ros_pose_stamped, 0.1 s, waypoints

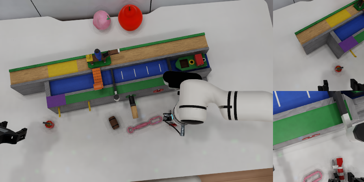R 287 -95 25, 4 -3 -100, -19 -98 2, 24. L 296 365 171, 31 -15 -94, -43 -90 0, 52. Camera 165 48 932, 25 -3 -97, -12 -99 0
right_pose: {position: {x: 0.2875, y: -0.0945, z: 0.0250}, orientation: {x: 0.995, y: -0.096, z: 0.023, w: 0.015}}
right_gripper: {position: 0.0242}
left_pose: {position: {x: 0.2964, y: 0.3646, z: 0.1713}, orientation: {x: 0.960, y: -0.216, z: 0.172, w: 0.037}}
left_gripper: {position: 0.0520}

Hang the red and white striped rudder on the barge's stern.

right_pose: {position: {x: 0.2875, y: -0.0945, z: 0.0170}, orientation: {x: 0.995, y: -0.095, z: 0.024, w: 0.014}}
right_gripper: {position: 0.0234}
left_pose: {position: {x: 0.2956, y: 0.3646, z: 0.1707}, orientation: {x: 0.960, y: -0.218, z: 0.172, w: 0.036}}
left_gripper: {position: 0.0511}
